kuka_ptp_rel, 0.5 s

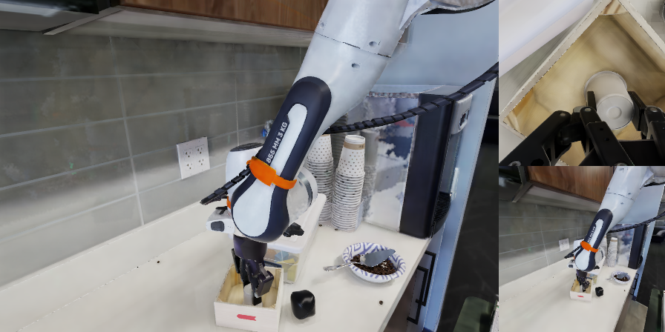R joints 12 20 0 -138 2 158 -68, 479 106 42, -1 1 -100, -97 24 1, 33. Camera 100 469 526, 68 -66 -32, -71 -71 -4

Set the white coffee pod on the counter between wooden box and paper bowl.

PTP_REL {A1 0.37, A2 -9.59, A3 -1.11, A4 -1.40, A5 -0.80, A6 -8.00, A7 3.86}
GRIP(0.3)
